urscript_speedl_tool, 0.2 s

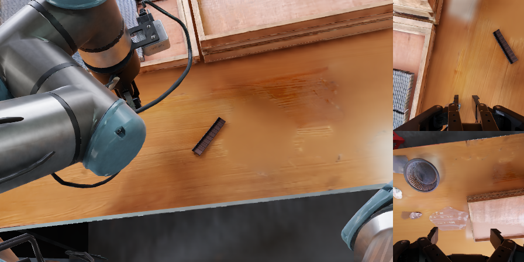R 379 301 353, 1 88 48, -100 0 2, 88. L -173 658 347, 0 100 0, 35 0 -94, 26. Camera 713, -8 91 40, 100 9 0

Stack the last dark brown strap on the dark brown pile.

speedl(in_tool([0.000, 0.000, 0.000, 0.00, 0.00, 0.00]), a=5) # right
rq_move(0) # right
speedl(in_tool([0.107, 0.099, 0.013, 0.00, 0.00, -0.58]), a=5) # left
rq_move(179) # left
